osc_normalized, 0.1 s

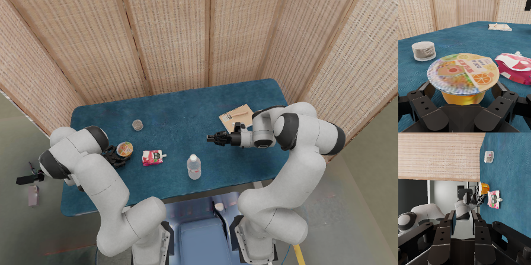R 437 -73 160, 9 100 0, 0 0 -100, 24. L 458 413 26, 57 -77 -29, -80 -59 1, 85. Camera -147 10 1235, 50 -2 -86, -6 -100 -1

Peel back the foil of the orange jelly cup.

[0.000, 0.000, 0.000, 0.000, 0.000, 0.000, 0.44, 0.000, 0.002, 0.002, 0.000, 0.000, 0.000, -1.00]
